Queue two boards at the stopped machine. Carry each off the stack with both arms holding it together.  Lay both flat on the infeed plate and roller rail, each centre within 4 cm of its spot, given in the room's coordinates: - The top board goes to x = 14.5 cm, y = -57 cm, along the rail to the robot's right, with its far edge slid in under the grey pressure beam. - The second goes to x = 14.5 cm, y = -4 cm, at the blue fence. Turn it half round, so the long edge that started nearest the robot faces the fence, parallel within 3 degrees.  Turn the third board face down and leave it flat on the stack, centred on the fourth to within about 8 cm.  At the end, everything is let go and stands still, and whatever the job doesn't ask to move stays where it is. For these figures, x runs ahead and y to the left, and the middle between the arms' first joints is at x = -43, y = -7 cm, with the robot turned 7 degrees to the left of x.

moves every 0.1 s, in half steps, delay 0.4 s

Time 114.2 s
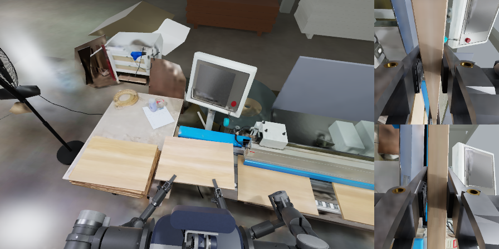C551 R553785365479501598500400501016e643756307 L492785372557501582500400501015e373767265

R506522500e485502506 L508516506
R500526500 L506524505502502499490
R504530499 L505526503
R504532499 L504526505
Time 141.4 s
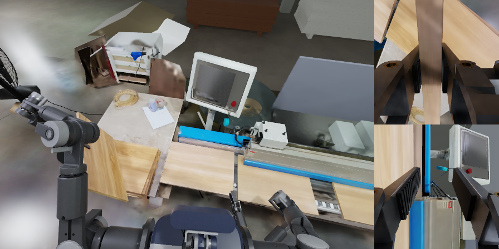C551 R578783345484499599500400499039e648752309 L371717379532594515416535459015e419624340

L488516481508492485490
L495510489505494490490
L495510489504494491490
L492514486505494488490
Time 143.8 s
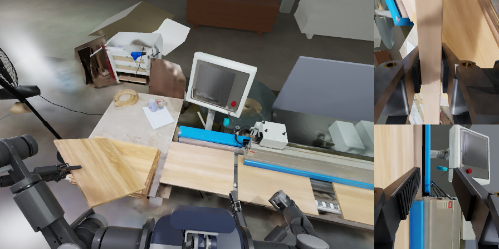C551 R578783345484499599500400499039e648752309 L360738360556565551452576455015e372629327

L501524489510492491490
L500524487510492491490
L500524487510490491490
L501524489507490490490
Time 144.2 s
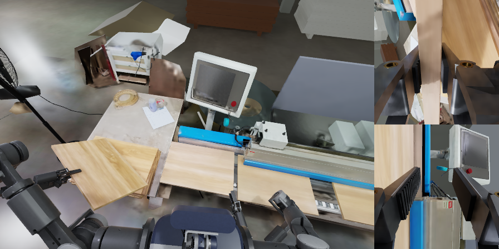C551 R578783345484499599500400499039e648752309 L359743357556558559461581457015e362634323

L504524491508490491490
L504524493508490491490
L506524492510490491490
L506526492510490491490
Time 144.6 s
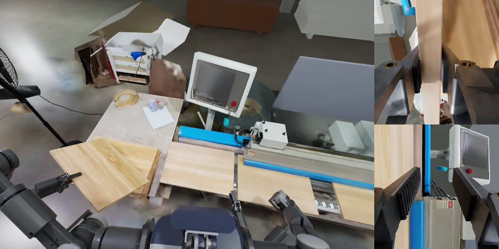C551 R578783345484499599500400499039e648752309 L359748355555552565467585460015e355638318

L506526492510490491490
L505514496506494492490
L506514498507494494490
L508520498509492495490
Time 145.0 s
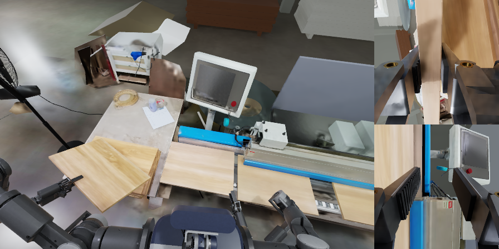C551 R578783345484499599500400499039e648752309 L359753353553545572473589464015e347644313

L510524497508490493490
L510524497508488491490
L510524497510488491490
L508516498508492493490
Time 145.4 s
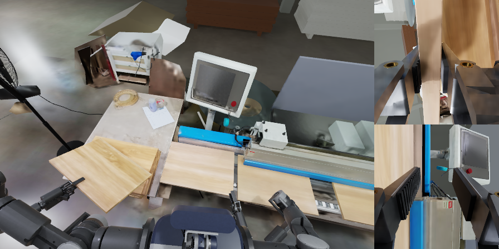C551 R578783345484499599500400499039e648752309 L360758352550539577478592468015e340651307

L508516500509494495490
L511518501509492495490
L511520503510490493490e473544451
L513522502510490493490
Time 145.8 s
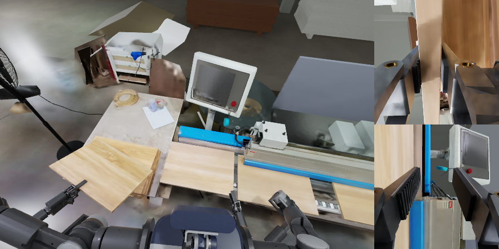C551 R578783345484499599500400499039e648752309 L362763351546533582484594471015e335658300

L513522500511490495490
L509518502508490493490
L510514505508490493490
L514516506511490495490
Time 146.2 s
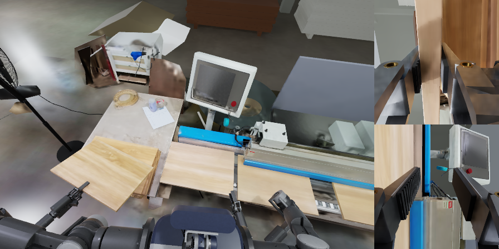C551 R578783345484499599500400499039e648752309 L364769351542526587488597477015e329667289

L515518508511490495490
L515516508511490495490
L514516506511490495490
L510508505509492495490
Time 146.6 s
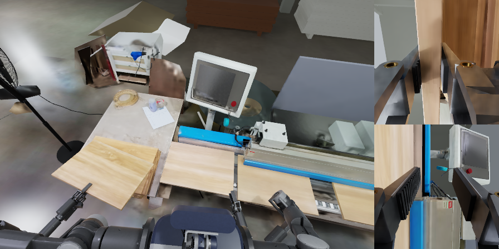C551 R578783345484499599500400499039e648752309 L366774351536520591492598482015e326677277

L510508507507492496490
L515512508507492496490
L517514510509490495490
L517514510511490495490
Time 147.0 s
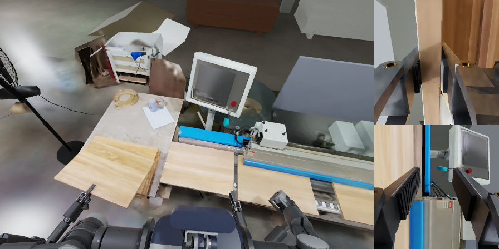C551 R578783345484499599500400499039e648752309 L368778351531514594495599486015e325687266

L517516510512492497490
L515514510510492497490
L511508509508492498490
L510506507507494496490
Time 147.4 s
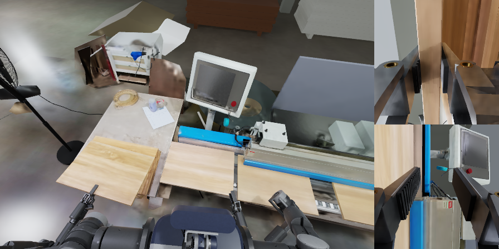C551 R578783345484499599500400499039e648752309 L371782352526509596498600491015e326697259

L507514504503498497490
L503520503
L501520504
L501520504
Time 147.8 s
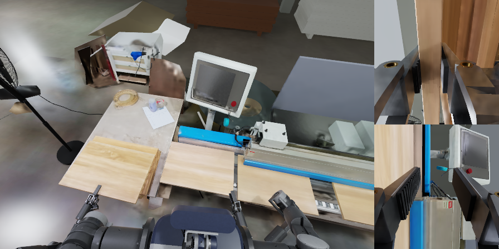C551 R578783345484499599500400499039e648752309 L374786354521504598499600496015e329708253

L501522504
L501524504
L501514502502498499531
L501502502502498499531
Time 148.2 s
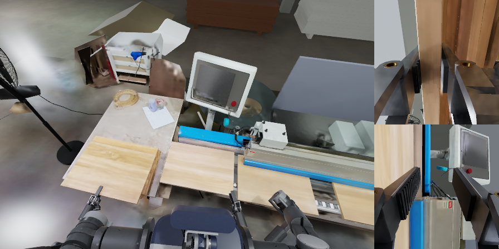C551 R578783345484499599500400499039e648752309 L375791354521503598499600497015e331714252

L500498500500500500527
L500500500500500500508
hold
hold
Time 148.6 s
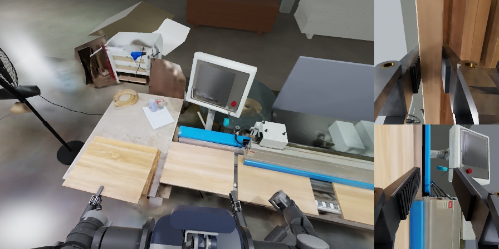C551 R578783345484499599500400499039e648752309 L375793355521501598500600499027e333718251

hold
L499498488499500498509
L495498476500500500509
L494502471500500500507
L494502471
L494502471
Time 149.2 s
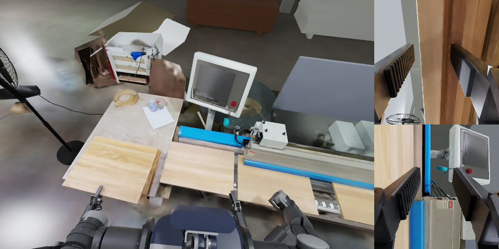C551 R578783345484499599500400499039e648752309 L375792355520500598500600500045e333718251

L495502474
L495502474
L494502473
L494502471
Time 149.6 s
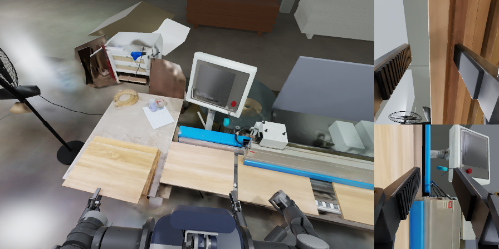C551 R578783345484499599500400499039e648752309 L373791350520499598500600501051e333717250

L494502471
L494502473
L495502474
L494462466
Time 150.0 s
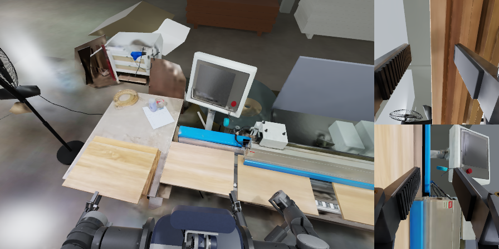C551 R578783345484499599500400499039e648752309 L372791345520499598500600501051e333716249

L492422457
L494448471e479442523
L497490488e492480517
hold
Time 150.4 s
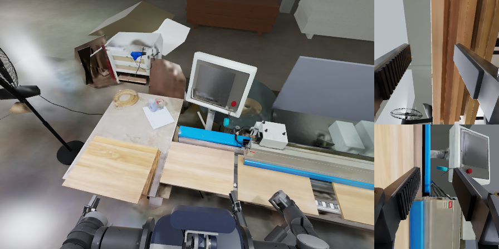C551 R578783345484499599500400499039e648752309 L371789338520499598501600501051e332713248

hold
hold
hold
hold
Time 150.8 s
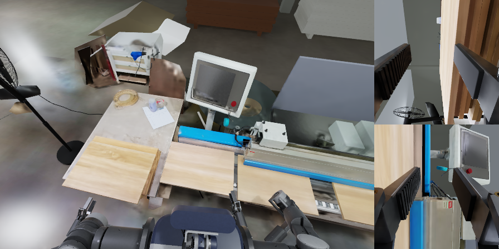C551 R578783345484499599500400499039e648752309 L370782334521500598500600500051e329705250

hold
hold
hold
hold
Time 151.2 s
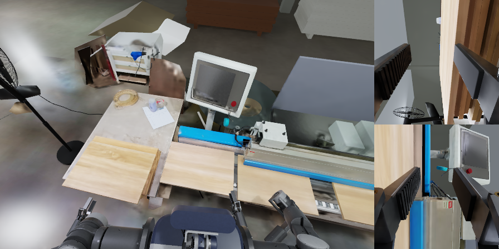C551 R578783345484499599500400499039e648752309 L370782334521500598500600500051e329705250

hold
hold
hold
hold
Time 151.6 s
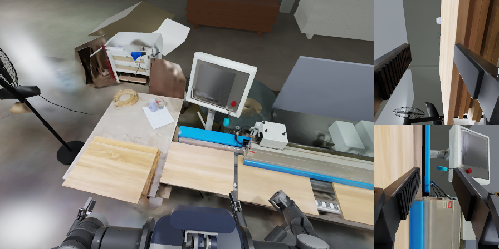C551 R578783345484499599500400499039e648752309 L370782334521500598500600500051e329705250

hold
hold
hold
hold
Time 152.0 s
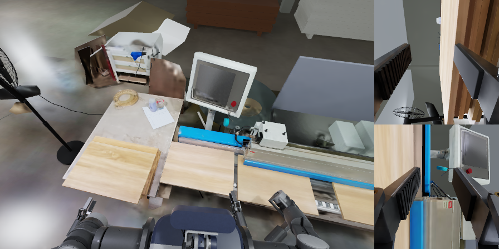C551 R578783345484499599500400499039e648752309 L370782334521500598500600500051e329705250

done
